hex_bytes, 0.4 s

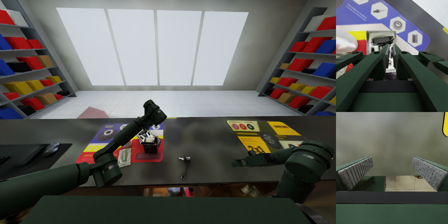R 435 575 268, -1 95 32, 100 1 1, 85. L -162 554 532, -20 90 38, 79 -8 61, 7. Base. Camera 661, 1 59 81, 100 -1 0

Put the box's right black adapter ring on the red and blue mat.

8008008008008008000007D97E48938008047FED7E800800800
